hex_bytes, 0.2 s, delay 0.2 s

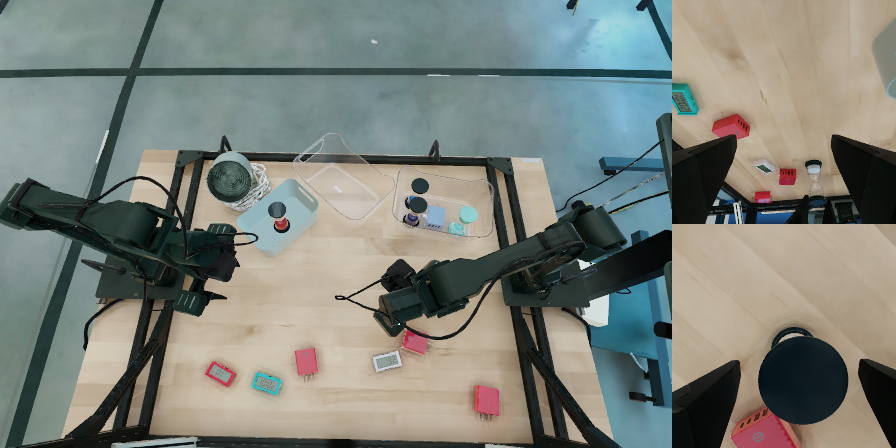R 160 832 191, -17 97 19, 75 0 66, 65. L -223 760 213, 41 90 -11, 26 0 96, 69. Camera 935, 1 91 41, 100 -1 0

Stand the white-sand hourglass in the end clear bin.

8027FC7F78028098072C78008008008008008001FF
